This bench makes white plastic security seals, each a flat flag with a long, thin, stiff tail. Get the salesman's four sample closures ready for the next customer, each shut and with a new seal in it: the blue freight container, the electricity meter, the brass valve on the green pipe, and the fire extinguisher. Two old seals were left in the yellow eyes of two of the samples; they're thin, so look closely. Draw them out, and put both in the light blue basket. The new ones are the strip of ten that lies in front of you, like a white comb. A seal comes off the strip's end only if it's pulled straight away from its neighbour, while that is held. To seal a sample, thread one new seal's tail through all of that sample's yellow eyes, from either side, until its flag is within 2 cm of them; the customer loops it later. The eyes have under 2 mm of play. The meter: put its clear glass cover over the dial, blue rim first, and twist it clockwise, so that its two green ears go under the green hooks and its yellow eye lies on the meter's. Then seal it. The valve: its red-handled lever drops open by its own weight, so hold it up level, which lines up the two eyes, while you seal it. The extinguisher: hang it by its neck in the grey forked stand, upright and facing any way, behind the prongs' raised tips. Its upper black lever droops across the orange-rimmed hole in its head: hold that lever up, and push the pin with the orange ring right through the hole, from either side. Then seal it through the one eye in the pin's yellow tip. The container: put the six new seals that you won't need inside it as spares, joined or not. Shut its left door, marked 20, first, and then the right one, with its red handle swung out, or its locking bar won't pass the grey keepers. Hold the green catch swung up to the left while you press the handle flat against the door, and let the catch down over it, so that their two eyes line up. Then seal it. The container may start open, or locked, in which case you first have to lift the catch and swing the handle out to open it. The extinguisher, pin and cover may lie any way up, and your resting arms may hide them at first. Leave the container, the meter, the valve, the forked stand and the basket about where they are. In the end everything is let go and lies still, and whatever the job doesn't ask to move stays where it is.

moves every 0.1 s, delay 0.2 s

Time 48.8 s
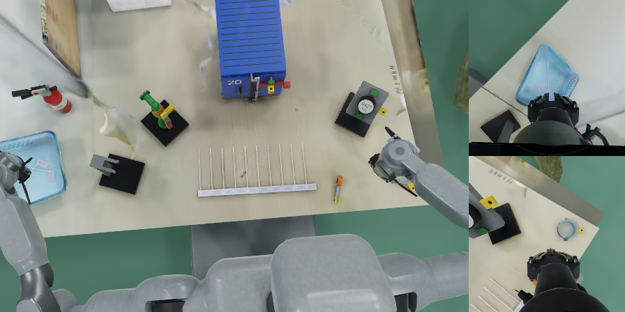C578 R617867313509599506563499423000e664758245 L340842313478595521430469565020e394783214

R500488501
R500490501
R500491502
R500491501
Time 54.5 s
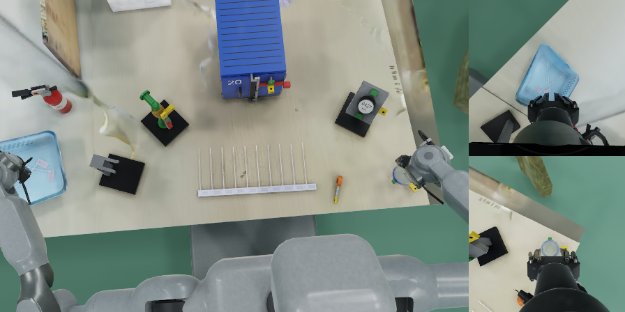C578 R641859311517598511558500419066e666740235 L340842313478595521430469565020e394783213

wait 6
R497490501503495495490 L508497504501507503500
R495481502506489490490 L516494509502515506500
R490477504507486490490 L521494511502518508500
R491477505507487490490 L521495511501518508500
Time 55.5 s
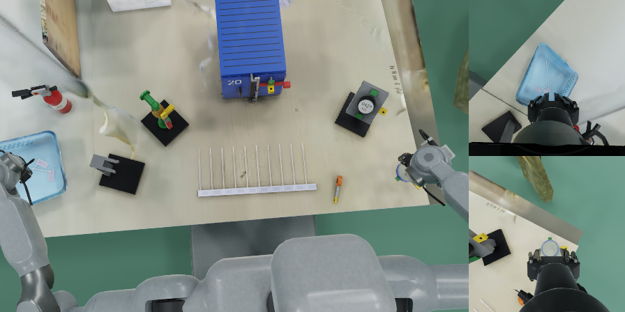C578 R640855312523596517564499423066e666738234 L343841315476594525438465571020e394783212

R492477511507487489490 L523495511501519507500
R491477516507486489490 L523493511501518507500
R490478521508486490490 L525493511501518507500
R490479523507486491490 L528493512501519507500
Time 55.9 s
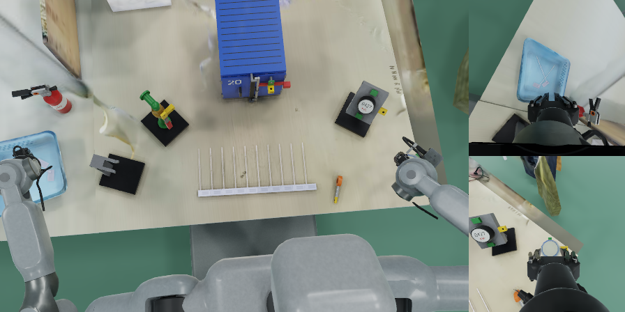C578 R638845317533589532577495436066e665736233 L351838319473591533463459583020e394783207

R489480525507486491490 L530492512501518506500
R488479527508486490490 L532492512501518506500
R484481526507486490490 L533491513501518507505
R480483525506486491490 L534490513501518507505
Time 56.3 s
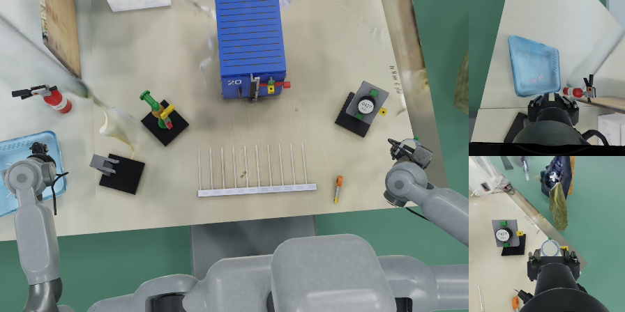C578 R635836327538579549587489451066e666739234 L363835324475588541490455589020e394782205

R485490516503492495490 L521494508501512504500
R482492515503492495490 L521495507500511503500e496490498
R477488521505489493490 L526493509500513505500e495487500
R477492516504491496490 L524493508500512504500
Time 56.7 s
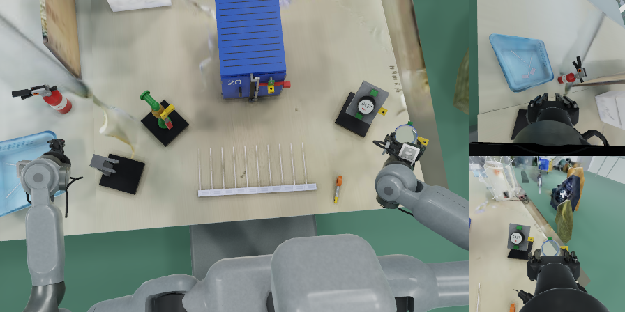C578 R630830335538571559591481463066e666745238 L373833328477585547510454588024e394780204

R475496515503491495490 L524495507500512504500
R472496519503489492490 L527493509501514505500
R471500516502490495490 L526494508500512504500
R472506515501491495490 L526495507500511504500
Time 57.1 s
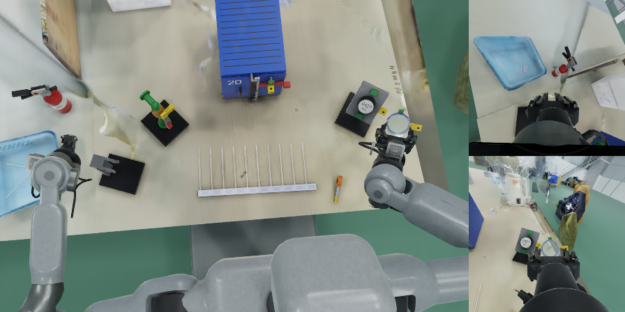C578 R620826343536563568593473476066e665754243 L384829332481584552530455584024e392776204

R471508518501490492490 L529493509500514505500
R472510516501492493490 L525494508500512504500
R473514515500492493490e488526524 L522495506501511504500
R475516514500492493490e487522523 L521497504501511504500
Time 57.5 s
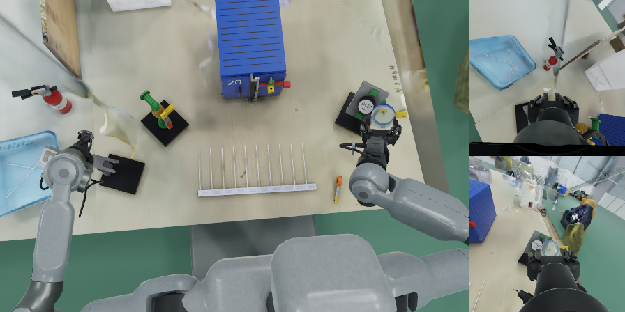C578 R609829350533558574592463488066e661766251 L395827335486583555548457577024e390771206

R477514514500493494490 L521498503500510503500
R481511511500495495490 L516498503500508503500
R489507506500497497490 L514498502500508503500
R495503502 L513499501500507502500
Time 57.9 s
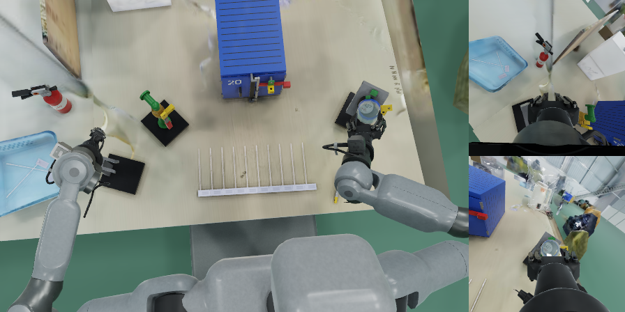C578 R602833355532555577589455496066e657773257 L403826337489582557559460569024e389769207

L511499501500506502500
L508499501500505502500
L507499501500504502500
Re500495504 L507499501500504501500
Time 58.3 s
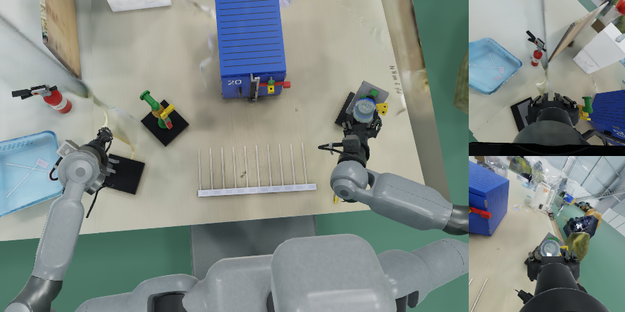C578 R601833355531555577589455496066e656775258 L407826337492582557565461565024e389767208

Re500495504 L508499502500504501500
L507499502501504502500
L504499501
Le499496500
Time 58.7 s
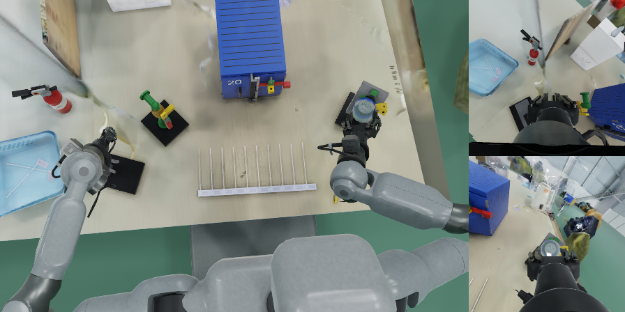C578 R601833355531555577589455497066e656774259 L409826337493581558570462561024e388765209

Le499496501
hold
hold
hold
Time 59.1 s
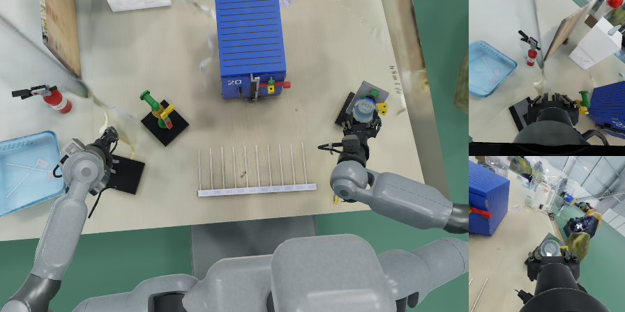C578 R601834355531555577589455496066e656774259 L410826337493581558570462560024e388764209

R503505504499501502508
R505510507498502503500
R506506507
R503504507
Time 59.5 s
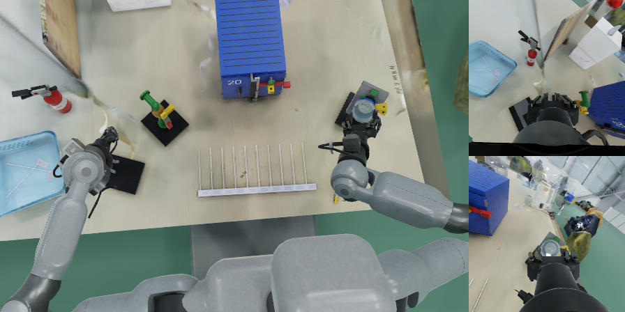C578 R602836356531557576590457496066e656774259 L410826337493581558570462560024e388764209

R502505507
R502506507
R502506505
R501505503
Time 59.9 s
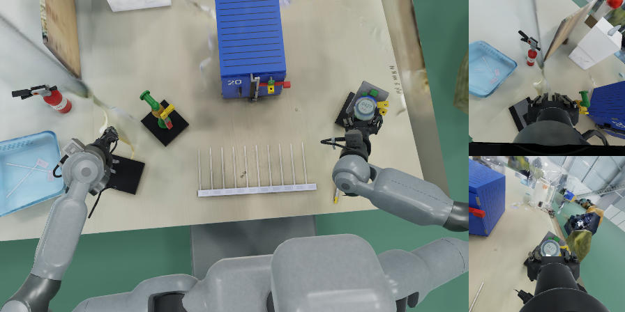C578 R604838358531558576590457496066e656774259 L410826337493581558570462560024e388764209

R501504503
R502505504e499496504
R502505505e499496505
R502504504
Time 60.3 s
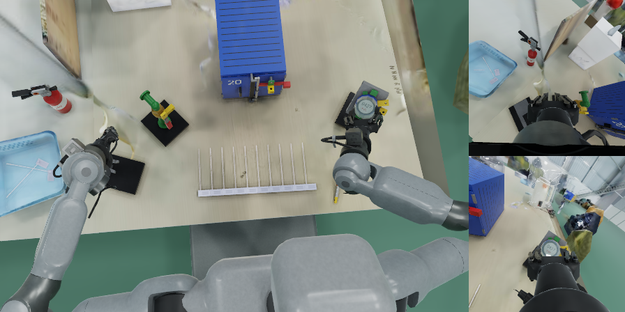C578 R604839360531557576590457495066e656774260 L410826337493581558570462560024e388764209

R501503502499500500508
R501503501
R501502501
hold
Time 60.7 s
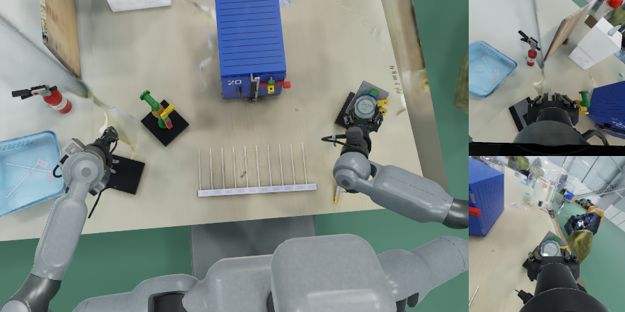C578 R605840361531558576590457496066e656773261 L410826337493581558570462560024e388764209

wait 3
R501502500503506505500
R501502500505511510500
R500502500506513511500
R500502500506513511500
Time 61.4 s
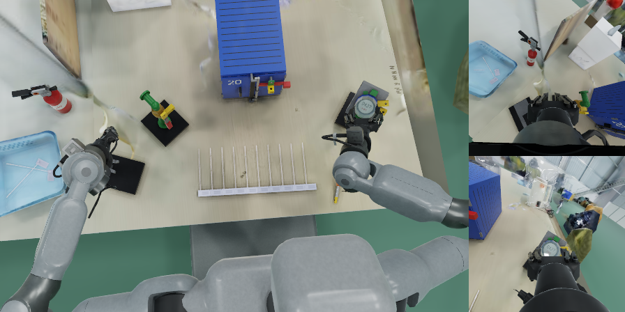C578 R605840361533557575592464487067e655775261 L410826337493581558570462560024e388764209

R500502500506513511500
R500502500505513511500
R500502499505513511500
R500502499506513511500
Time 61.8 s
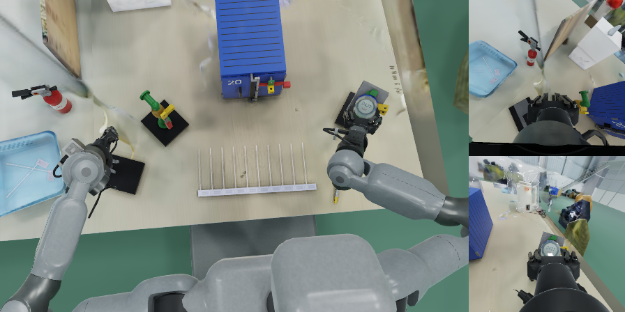C578 R605840361538556574592481467067e653779263 L410826337493581558570462560024e388764209

R500502499506513511500
R499502499506512512500
R499502499503507507500
R499502499
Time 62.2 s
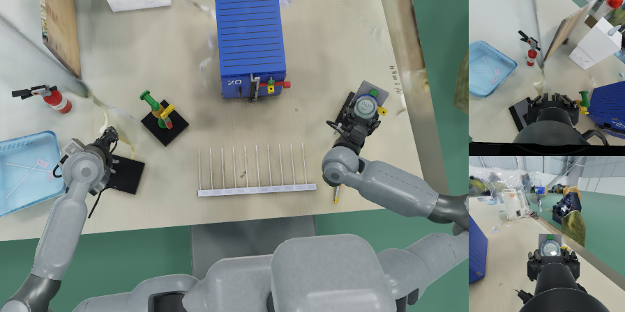C578 R605840361542556571586500449067e650783264 L410826337493581558570462560024e388764209

R499502499
hold
hold
hold
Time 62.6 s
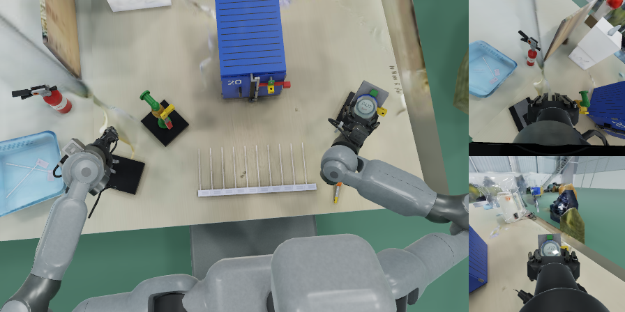C578 R605840361543556571585502448067e650784264 L410826337493581558570462560024e388764209

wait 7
R500501499500500500517
R500501499500500500517
R499500500500500500513
hold
hold
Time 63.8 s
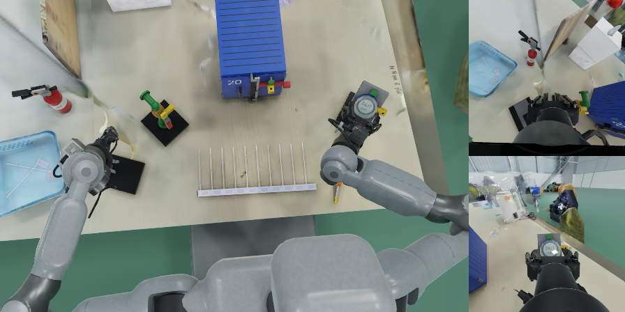C578 R606841361543557571585501447082e650783264 L410826337493581558570462560024e388764209

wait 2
R493491490498492501500 L514502497499507502500
R486484480496484502500 L528504494499515505500
R489480477496482502500 L535506492499519507505
R492482478496483501500 L535507492498519506505e494470509
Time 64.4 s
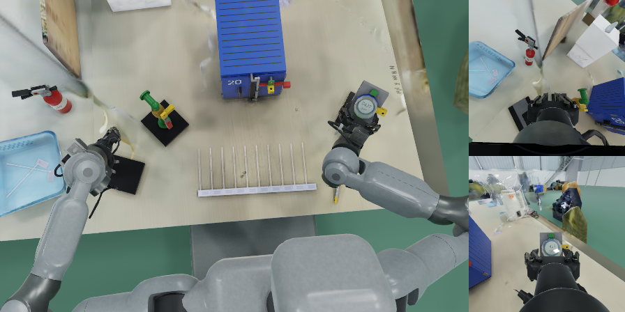C578 R601839357533560573591502458083e653779261 L415826337497581558577465553024e387761209

R486491480497483499500 L532508491498519506500e495469510
R478500481498483498500 L527508490499518507500
R483505486498489499500 L518507492499511504500
R481507487498490499495 L516508491500511503500
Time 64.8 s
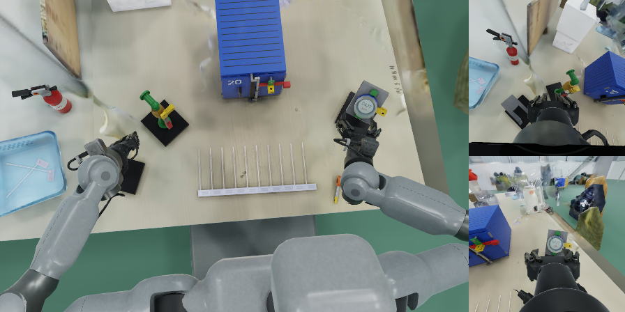C578 R593835350514563576598501482083e660767252 L428829333505582557591472531028e386754212

R474508486498486499495 L518509490500514504500e500500499
R476508486498488500495 L519509490500511502500e499489503
R479508486499489499495 L515509490500512504500
R472509484499486499495 L518513487500515504500
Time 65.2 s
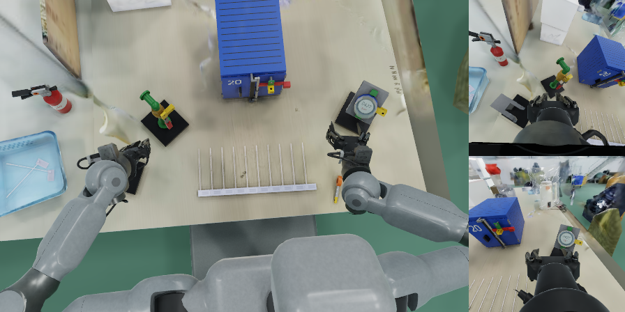C578 R584838345502565576600500498079e662765250 L435832330511582556596476516028e386752212

R477509485498488499500 L514511488499512503500
R478508486498488499495 L514512488499512503500
R472509485498486499500 L517514486500515504500
R477508486498489499500 L514513487500512503500e500495503
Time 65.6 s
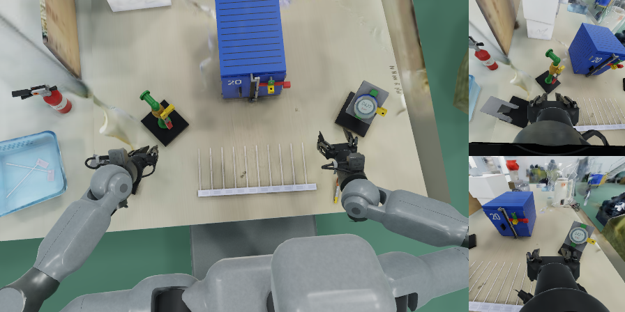C578 R574840340489566574599499516074e662764249 L441836326517582554598481498028e385749213

R476508487498488499495 L513513487499512502500
R470508485499485499495 L514513487500515503500
R477507488499488500500 L509511489500511504500e501462524
R477508487498488500495e499499505 L510512488499511503500e503457530
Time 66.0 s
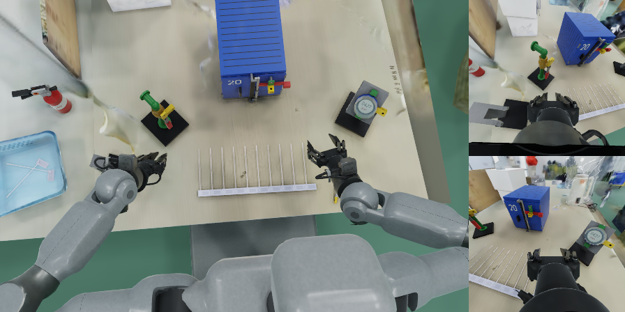C578 R563844335476568570594498535068e662765250 L448841321524583550596485478028e385744217

R473509485498486499500 L511511487499516504500
R478506489499489499500 L508511489498512503500
R476506489499489500495 L507510492499511503500e505480524
R471508486499486499500 L510510491500515504500e507478528
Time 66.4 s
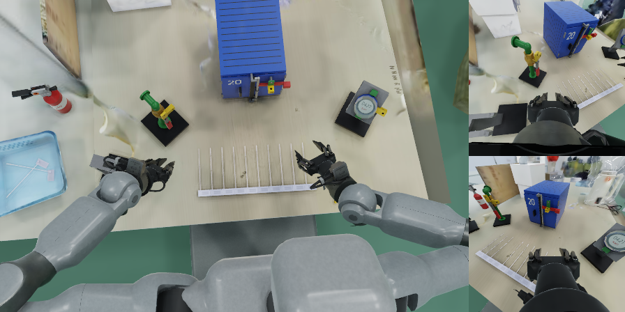C578 R554847329465570563587498550064e661766252 L453845316530585544592488462028e386732226

R476507489499488499500 L506510490499512504500
R475507489499488500495 L506509491499512503505
R472508487499486500500 L508509492499515503505
R477507488499489500500 L505508494499511503500
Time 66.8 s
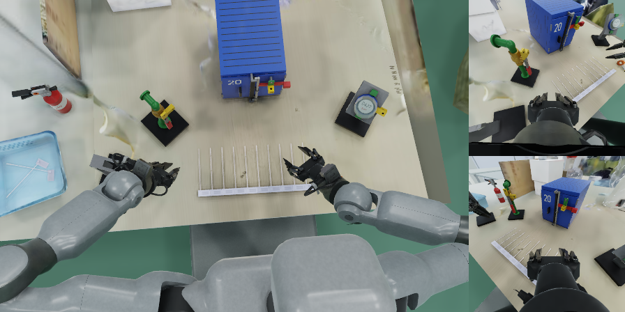C578 R543850324455571554576498565059e659769254 L457849313534586538583491446029e388726234

R476507489499488499500 L505508494499511503500
R471509486498485499500e491506520 L508509491499515503500
R475506490499489500500e492503519 L506507494499512503500
R476505491500488499495 L505507493499512503500
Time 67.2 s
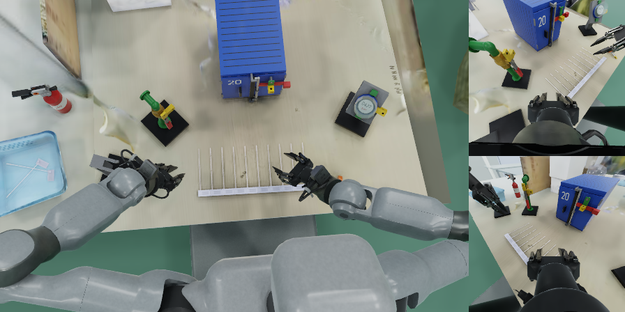C578 R533854318446573543562500578057e657772259 L461852309538588530572493430032e391723242

R470507486499485499495 L507508492500515503500
R475505489499488500495 L505507494500512503500
R474506489499488500495 L506508493499512502500
R471508486498486499495e483502529 L508509492499515503500
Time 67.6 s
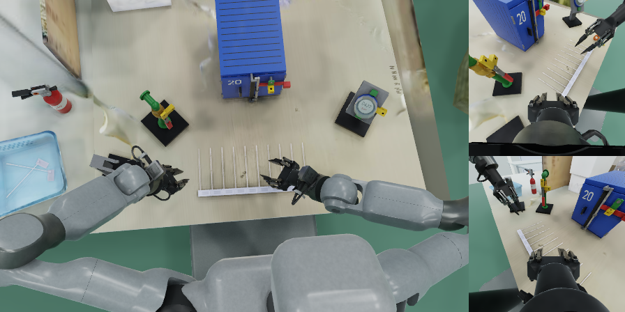C578 R523856313440574532548500588052e653774266 L463855306539589523559495419032e394720250

R475506489499488499495e485498528 L505508494499512503500
R475505490500487499495 L506507493500512502500
R471507487499485500495 L506509491500515502500e509500518
R475506490499489500500 L506507493499512502500
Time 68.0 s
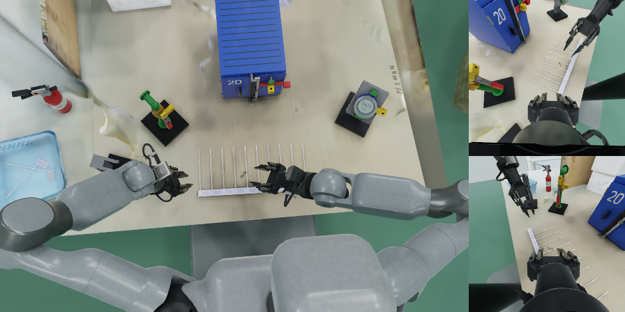C578 R513859308437575519531502595047e647775275 L467858303540590515543495410032e398719257

R476506490499489499495e478495530 L505507495499511502500
R474507487499487499495e475491533 L506507494500513502500
R475506490500487499500 L505507493500512502500
R485503496500493500500 L503504496500507501500
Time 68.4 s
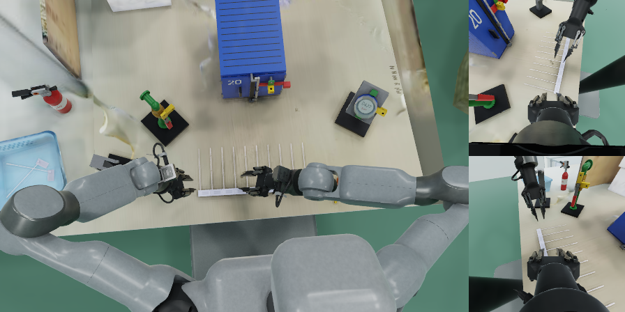C578 R503862302435576506514504599041e640776284 L470861300540591506526495403032e401719263

R488502496500495500500 L502504497500506501500
R489503494500494500500e485489518 L502504498500507502500
R488503493500493500500e483486521 L502504498500506502500
R491503496500494499500 L502503498500505501500
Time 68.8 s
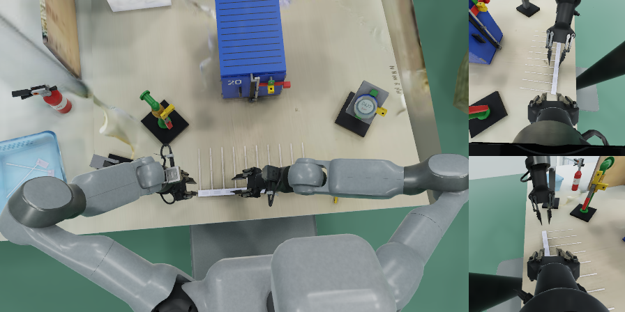C578 R497863300435576500505505600040e633775291 L471862298539592502516495401032e404719268

R492502497500496499500 L501503498500504501500
R493502497500497500500 L501502499500504501500
R493503496499497500500e488490512 L501502499500504501500
R493503497500496500500e486487514 L501502499500504501500
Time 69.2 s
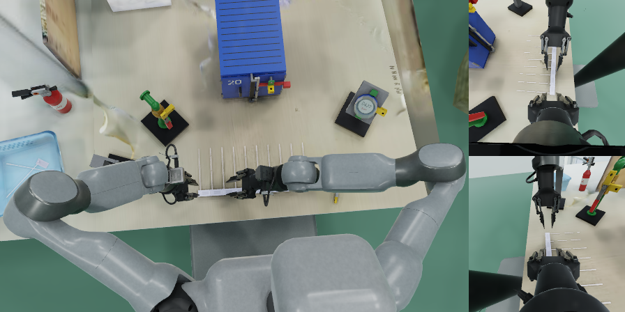C578 R494864298435576495498505600040e628771297 L472863296539592499510495401032e406719271

R494502498501496499500 L501502499500503501500e501503502
R497501499 Le499503500
hold
L498501501
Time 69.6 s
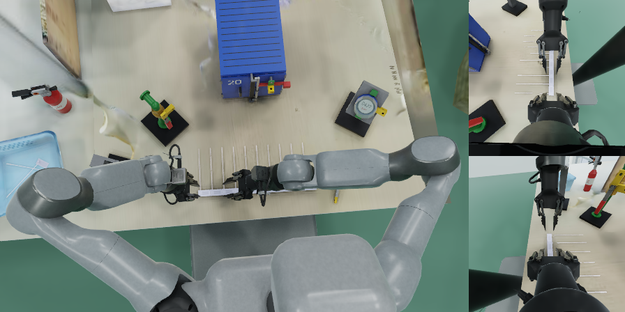C578 R492865297436576493494505600040e625769300 L473864296538593498506495400032e407719272

L498501501
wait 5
R493509498 L505511500
R485519497499500500500 L509522500500501500500
R484521495 L509522499
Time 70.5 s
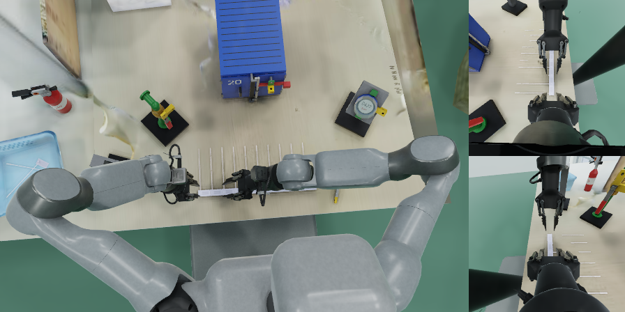C578 R491866297436577493495505600040e623770301 L473865296538593498506495400032e407721273

R486517496 L508517500
R492509497e486499508 L505510501
R495504498e490494508 L503505500
R499501500500500500460 L502501501500500500468
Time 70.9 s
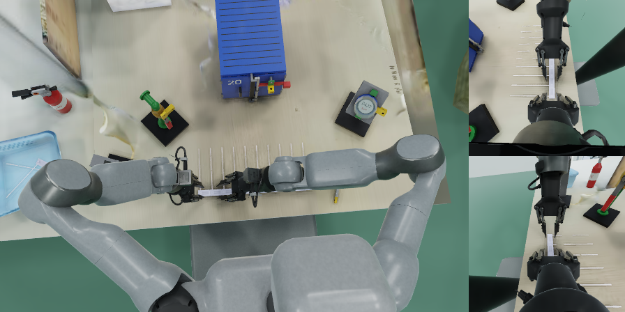C578 R486873296436576492495506600040e618773303 L476873296537593497505495400032e409726278

R499500501500500500460 L502500501500500500468
R499500500500500500472 L501500501500500500478
R499500499500500500482 L501500501500500500483
R499500499500500500482 L501500501500500500483
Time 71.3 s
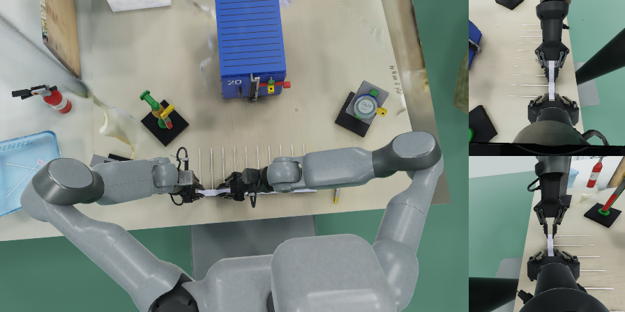C578 R486873296436577492495506600019e616772304 L476873296537593497505495400018e410727278

R500500498500500500482 L501500501500500500483
R500500498 L497500501
L493500501
L489500500
L487500501
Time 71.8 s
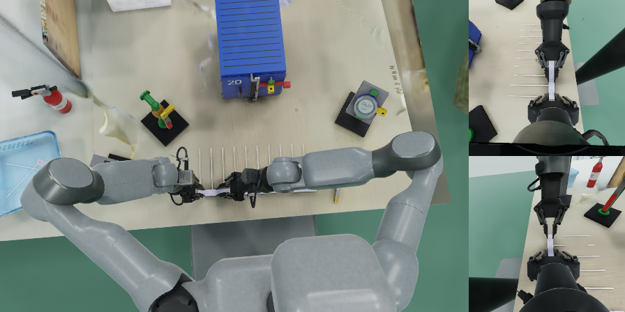C578 R486873296436577492495506600019e616772304 L476873295538592497505494400018e409726278

Re497494504 L489495501
Re496493504 L492490500
R500500500500500500516 L496484500
R500500500500500500516 L499482499e492489486
